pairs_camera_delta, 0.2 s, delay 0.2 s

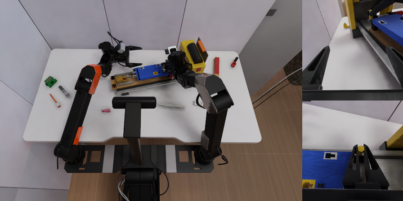R 91 -216 988, -22 -51 83, 97 -22 12, 9. L -62 -249 1023, 100 -2 3, 3 94 -33, 96. Camera 896, 2 -46 -89

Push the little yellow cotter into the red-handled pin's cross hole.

R: position x=+1 y=+1 z=+1 rotation rx=-0.1 ry=+0.5 rz=+0.2 grip=+14 | L: rotation rx=-0.1 ry=+0.0 rz=+0.0 grip=+1
